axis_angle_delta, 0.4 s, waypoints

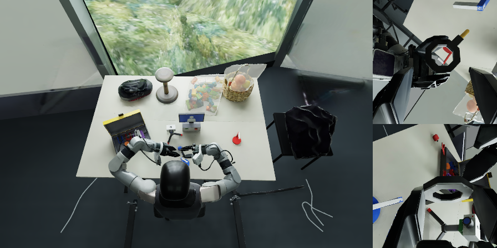R 229 -15 159, -3 95 -32, 51 29 81, 44. L 224 22 182, 0 -82 -58, 73 39 -56, 55. Camera -144 -41 1193, 47 1 -88, 1 -100 0

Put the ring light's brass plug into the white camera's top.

right position: 2.8 -1.1 4.3; rotation: 0.77 0.38 -0.51 18.1; gripper: 0.0
left position: 1.1 1.0 -0.6; rotation: -0.77 0.45 0.46 1.8; gripper: 5.5
